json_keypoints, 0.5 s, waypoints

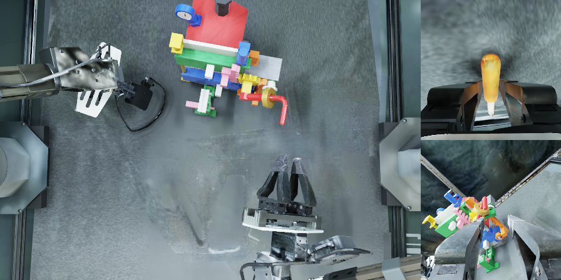R 3 -129 213, 99 -16 -6, -16 -78 -60, 28. L 198 287 20, 17 47 -86, -94 33 0, 19. Camera 2 -2 719, 8 1 -100, -1 -100 -1
{"right": {"points": [-115.5, -109.4, 219.7, 6.7, -109.7, 227.7, -1.1, -147.4, 198.6]}, "left": {"points": [177.6, 229.6, 123.3, 179.1, 293.1, 19.6, 216.0, 280.2, 19.6]}}

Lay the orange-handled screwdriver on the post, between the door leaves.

{"right": {"points": [-115.6, -109.3, 219.9, 6.7, -109.2, 228.2, -1.2, -147.6, 198.3]}, "left": {"points": [172.6, 226.4, 157.8, 185.4, 286.3, 54.1, 203.9, 278.9, 54.1]}}
